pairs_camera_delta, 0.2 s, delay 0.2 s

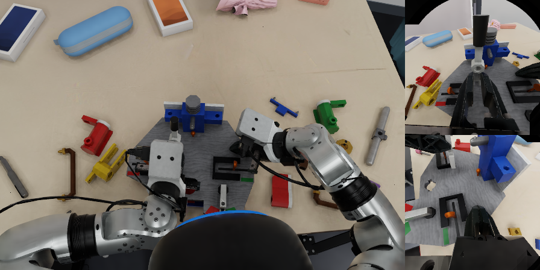R 65 27 679, -72 8 69, 31 -85 42, 0. L -52 25 628, 8 -64 76, 99 11 -1, 11. Camera 696, 0 -46 -89

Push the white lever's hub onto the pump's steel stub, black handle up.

R: position x=+1 y=+7 z=+6 rotation rx=-1.5 ry=+1.3 rz=-0.1 grip=+1 | L: position x=+20 y=-11 z=+3 rotation rx=+6.0 ry=+0.0 rz=-2.1 grip=-11
